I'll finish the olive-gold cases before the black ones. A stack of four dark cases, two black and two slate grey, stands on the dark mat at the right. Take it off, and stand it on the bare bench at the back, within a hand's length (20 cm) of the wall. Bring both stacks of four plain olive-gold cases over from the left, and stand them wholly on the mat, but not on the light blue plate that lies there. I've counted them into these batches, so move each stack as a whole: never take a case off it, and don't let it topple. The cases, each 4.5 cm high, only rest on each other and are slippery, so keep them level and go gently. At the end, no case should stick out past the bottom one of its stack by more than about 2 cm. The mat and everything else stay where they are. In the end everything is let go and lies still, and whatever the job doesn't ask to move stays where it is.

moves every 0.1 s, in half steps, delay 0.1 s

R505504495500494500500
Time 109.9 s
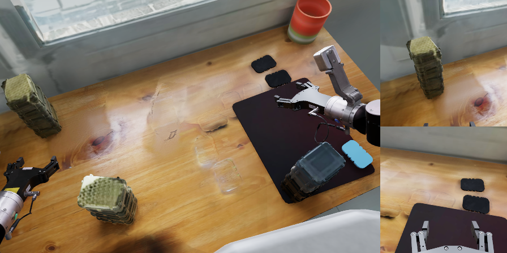C562 R561672361454556569583500555071e616657243 L406671311496555583600501504071e437661188

R511506490500488500500
R526514480500478500500
R534520472500470500500
R544528468499468496500
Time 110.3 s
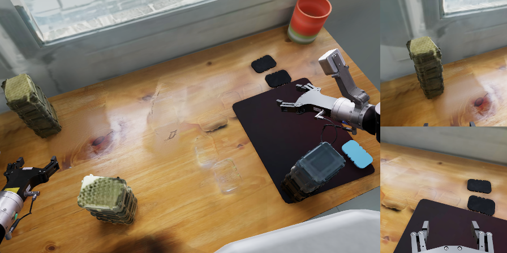C562 R563673358444555563575501566071e622653242 L406671311496555583600501504071e437661188

R542526468501466498500
R540526467501466498500
R540526467499468498500
R536524466498466499500
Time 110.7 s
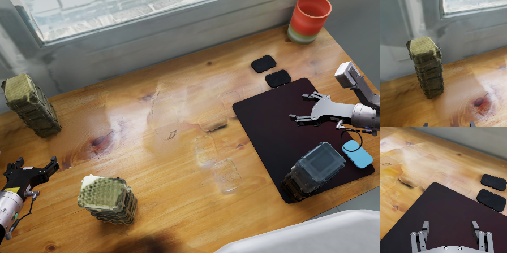C562 R569677350430554547556500583071e631643242 L406671311496555583600501504071e437661188

R534522466500466500500
R532524465501466498500
R530524465498466499500
R528522466500466500500e525454538
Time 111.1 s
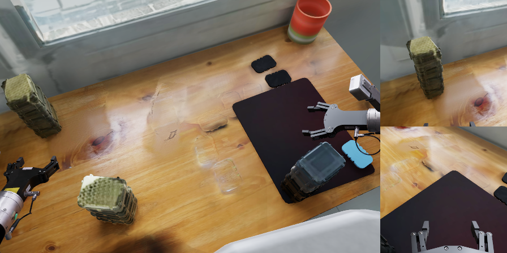C562 R575681342420554527532500595071e635637246 L406671311496555583600501504071e437661188

R525520467500466500500e524450542
R529524460499464498500
R526522464500466500500
R521518466500466500500e511450553
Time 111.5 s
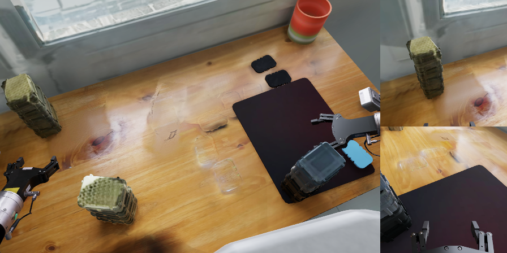C562 R580685334416553505506500600071e639630254 L406671311496555583600501504071e437661188

R520518464500466500500e519414569
R529522462499466496500
R526522465499470496500
R521512477501476496500
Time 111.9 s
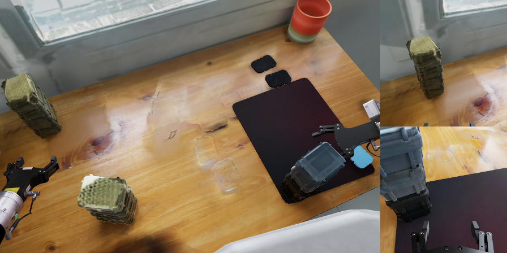C562 R582689326416552485483500599071e640618266 L406671311496555583600501504071e437661188

R520508480503478497500e488448553
R519506482502480499500e484452552
R516504486502482499500e480454553
R516502488501482498500e476456552
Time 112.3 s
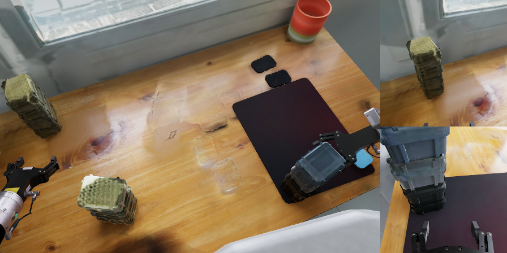C562 R584692321418552475471500596071e638610275 L406671311496555583600501504071e437661188

R513502489502484499500e472460552
R512500495502488499500e477468539
R513500497501490496500
R508502494501488498500
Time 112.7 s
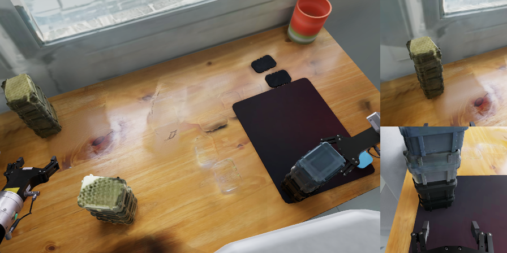C562 R586692318421552468463500593071e634604283 L406671311496555583600501504071e437661188

R504502493500490500500
R505502497501494498500e490492514
R504502499e501500498
hold
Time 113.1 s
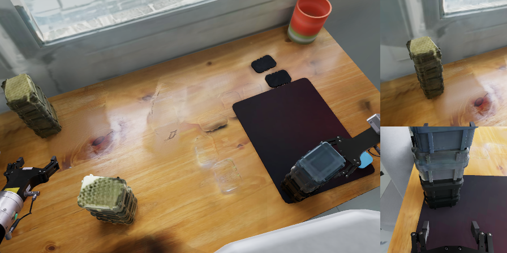C562 R586693317423552464458500591071e630601288 L406671311496555583600501504071e437661188

hold
hold
hold
hold
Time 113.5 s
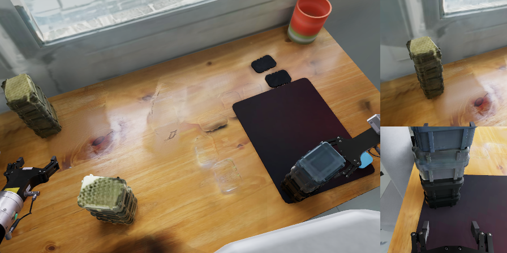C562 R587693317422552465459500591071e630601288 L406671311496555583600501504071e437661188

R496500499500498500500
R493502494499496502500
R484506483498492506500
R476508475496488507500
R468508471495488505500
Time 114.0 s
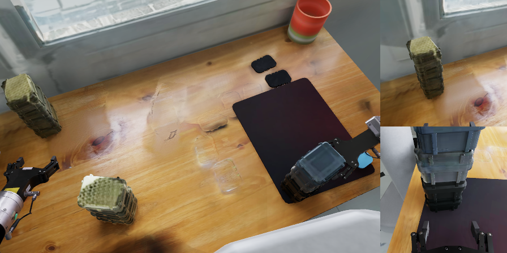C562 R584694315422550462455499590071e628601290 L406671311496555583600501504071e437661188

R465508468495490505500
R466506470497492503500
R467504475498494501500e517508484
R468500481e520510478
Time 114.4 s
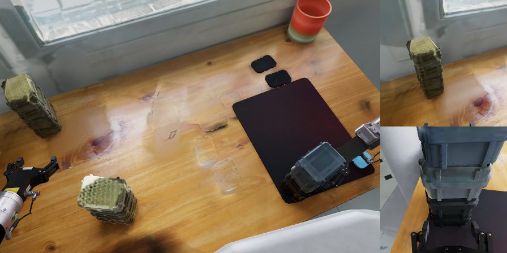C562 R578695309425548455449501586071e627602292 L406671311496555583600501504071e437661188

R471498486501500504500
R479498486
R485500488
R486498492500498500500e512512485
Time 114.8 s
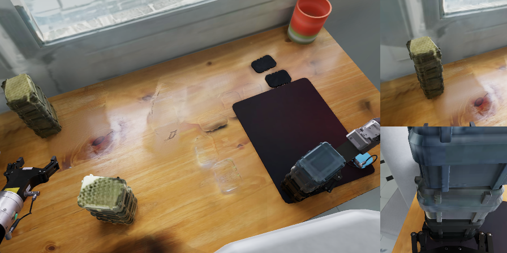C562 R573695306425547454448500585071e629603289 L406671311496555583600501504071e437661188

R491498496e513516483
R496498499499500502460
R501502496498500501460
R501502498498500499460
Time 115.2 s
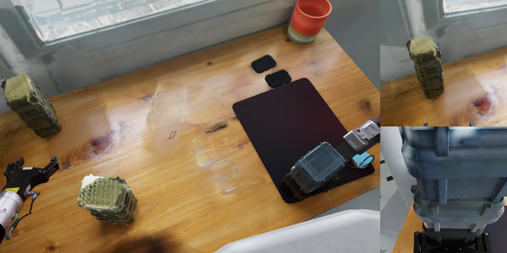C562 R571695306425546453447500585062e631604287 L406671311496555583600501504071e437661188

R501502498500500500460
R501502498500500500460
R501496498
R501492498
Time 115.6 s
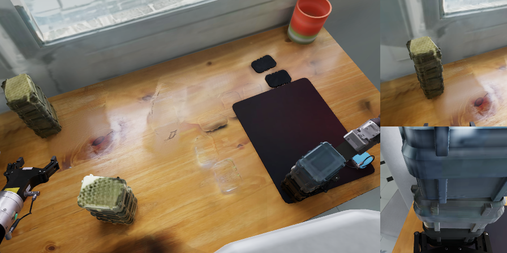C562 R571695306425546453447500585062e631605287 L406671311496555583600501504071e437661188

R500488500
R499484502
R498490501
R497494503
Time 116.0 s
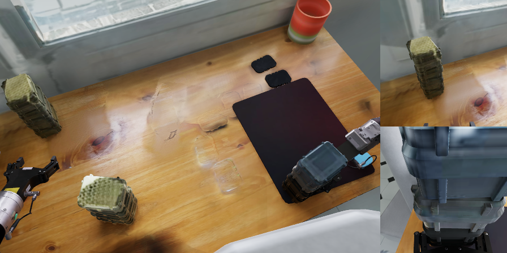C562 R572693305425546453447501585062e631604286 L406671311496555583600501504071e437661188

R497496503
R497496503
R497496503
R497496503
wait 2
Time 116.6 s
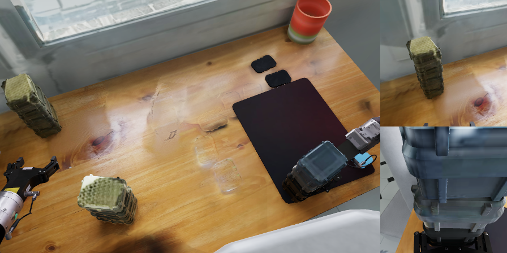C562 R571693305425546453447500585062e632604286 L406671311496555583600501504071e437661188

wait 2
R497500505500502500490
R494500509500504500490
R486500521500510500490
R480502530500514500490
R472502544500518500490
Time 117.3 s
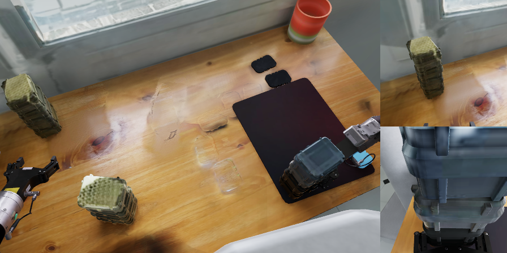C562 R569693308422546457452500587062e631604286 L406671311496555583600501504071e437661188

R466502551500520500490
R462502556500524500490
R460504558501526498490
R471504540500518500490
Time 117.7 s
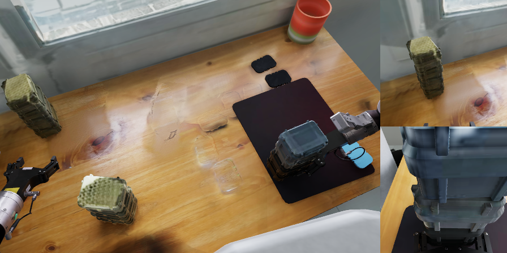C562 R562693320416546471467500594062e630604288 L406671311496555583600501504071e437661188

R469500539500516500490
R463502552500522500490
R468498541502516501490e498510499
R468500541502516501490e498512499
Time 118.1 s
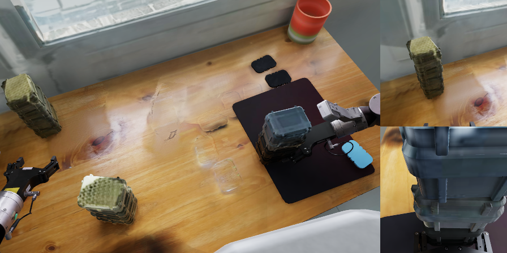C562 R556693329413547483481500598062e629605289 L406671311496555583600501504071e437661188

R466502551499524502490
R471502538498518501490
R467502537500518500490
R461504552500524500490
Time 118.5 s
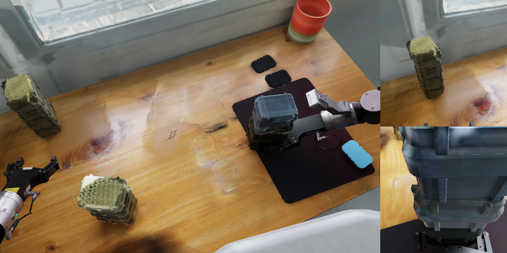C562 R550693339412547496495500600062e628606290 L406671311496555583600501504071e437661188

R467498539499516502490
R467500539500516500490
R463502552500524500490
R466498541502516501490
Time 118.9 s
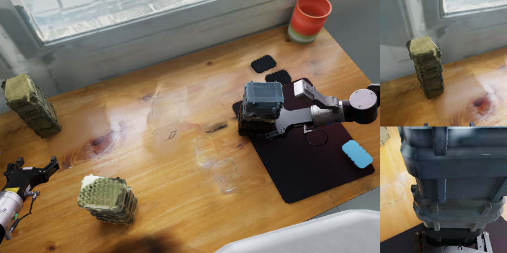C562 R544693349412547510511501599062e626607292 L406671311496555583600501504071e437661188

R466498541502516501490
R463500554500522500490e487516509
R464498540499516502490e490516506
R467502539499518502490
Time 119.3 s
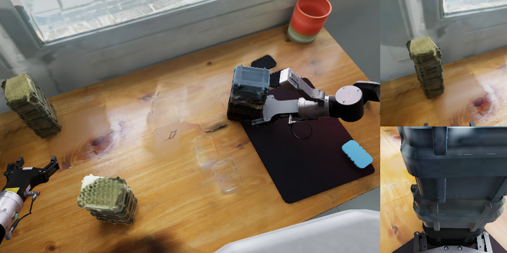C562 R537693359414547522525500597062e623608294 L406671311496555583600501504071e437661188

R465504553500524500490
R467498539502516501490
R465500538502516501490
R463502552500524500490
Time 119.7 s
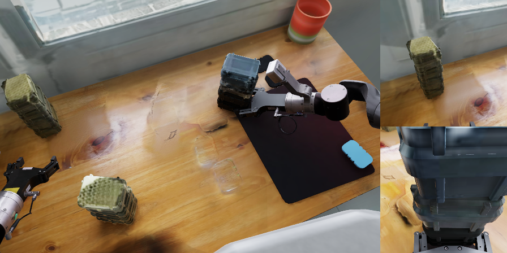C562 R532693368419547534539500592062e620610296 L406671311496555583600501504071e437661188

R466500541500516500490
R466500541500516500490
R465502555502524501490
R466498541501516502490e475522510
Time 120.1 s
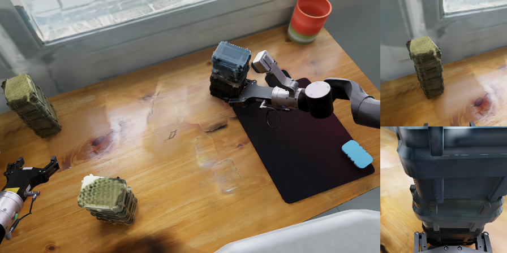C562 R526693378425547547553500585062e614613299 L406671311496555583600501504071e437661188

R468502535500514500490e475522508
R474504543500520500490
R470500534501516502490
R476500527502510501490
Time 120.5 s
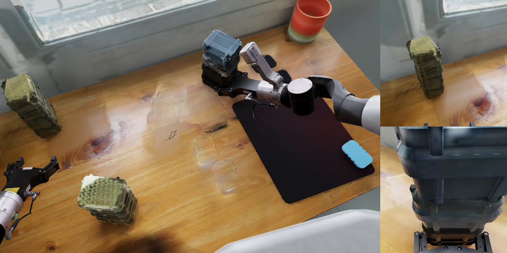C562 R520693386431547556563500577062e609616302 L406671311496555583600501504071e437661188

R483502524501510498490
R484500523500510500490
R488498515
R491502512502504501490
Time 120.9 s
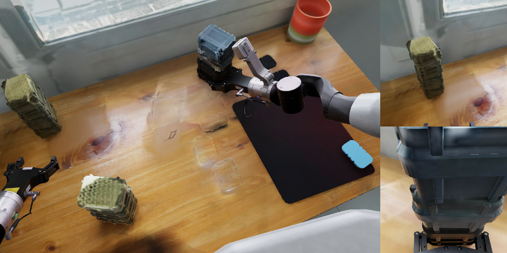C562 R517694391435547560568500573062e604618303 L406671311496555583600501504071e437661188

R493508511
R491510510500504500490
R494510507
R495512503
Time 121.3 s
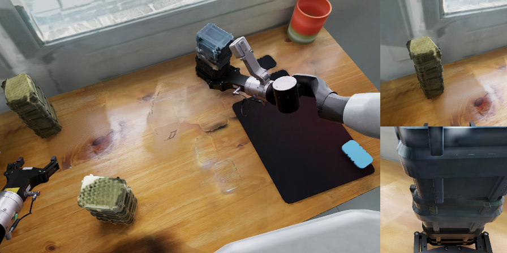C562 R515695393437547562570500571062e602619304 L406671311496555583600501504071e437661188

R498510501
R500508500500500500514
R501508498500500500509
R501506498500500500507
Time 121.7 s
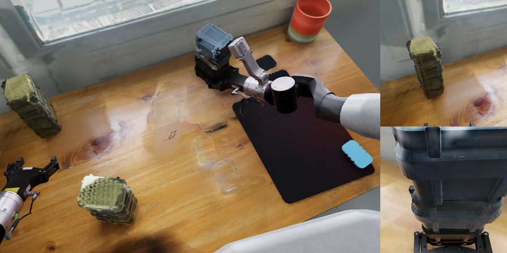C562 R515695394437546563571500571065e601620304 L406671311496555583600501504071e437661188

R501508498
R501506498
R499506496
R499506496
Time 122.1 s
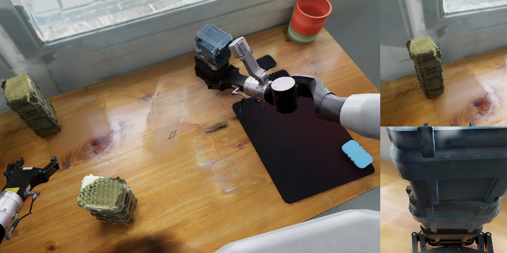C562 R515695394437546563571500571069e601620304 L406671311496555583600501504071e437661188

R501506498
R502506499
R502506499
R501506498
R501506498
R501506498
R501506498
R501506498
R501506498
R501504498
hold
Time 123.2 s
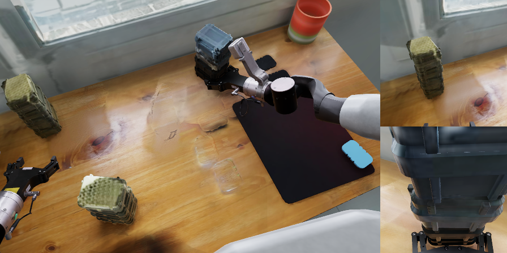C562 R515696393437546562571500571069e601620304 L406671311496555583600501504071e437661188

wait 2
R509500490
R519498482
R529498477
R532496473
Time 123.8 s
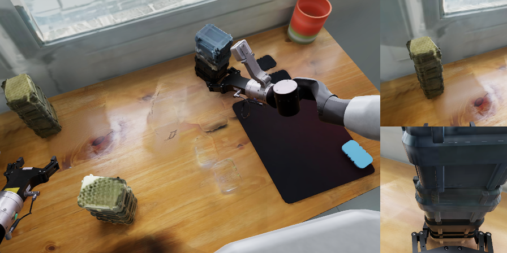C562 R517696391437546562571500571069e604619303 L406671311496555583600501504071e437661188

R541492463
R551488456
R549488447
R543488441500498500500
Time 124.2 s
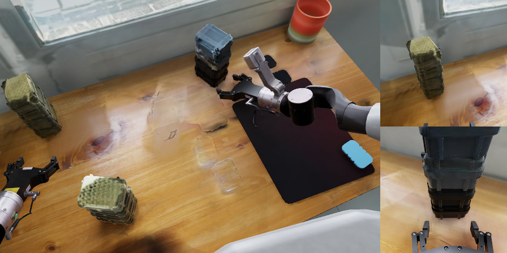C562 R525694383437546563571500571069e613616299 L406671311496555583600501504071e437661188

R526492457
R503494457502496501500
R480494443502490501500e522504481
R479500445499490502500e517508484
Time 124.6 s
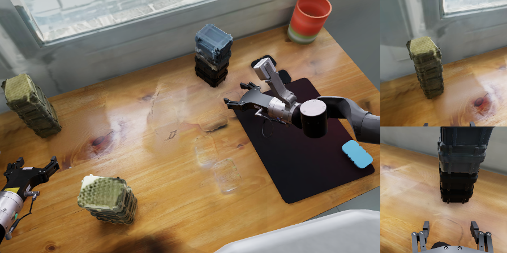C562 R528693373435546561568499573069e620614295 L406671311496555583600501504071e437661188

R478502451499492502500
R467500444502490501500
R461502436499488502500
R476504456498492501500
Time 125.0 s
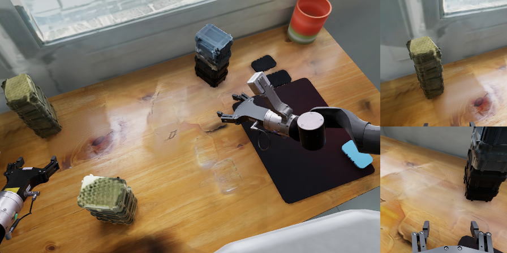C562 R522692361430544556563499578069e622615293 L406671311496555583600501504071e437661188

R478502457500492500500
R469502446502490501500
R460504433499488502500
R473504455499492502500e502514494
